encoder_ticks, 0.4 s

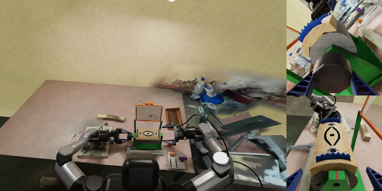R joints 79 -130 -69 -81 -12 -75 -25, 398 -188 173, 6 97 -23, 100 -4 9, 102. L joints 111 149 95 -82 19 -64 85, 405 72 105, 0 -100 1, -65 -1 -76, 54. Camera -91 -22 1077, 70 -1 -71, 2 -100 3
2945,566,1260,1124,1910,1198,1759,102,3307,3744,3126,1120,2264,1318,3012,54

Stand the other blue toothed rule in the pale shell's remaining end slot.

2977,545,1216,1140,1940,1195,1777,103,3307,3744,3126,1120,2264,1318,3012,30
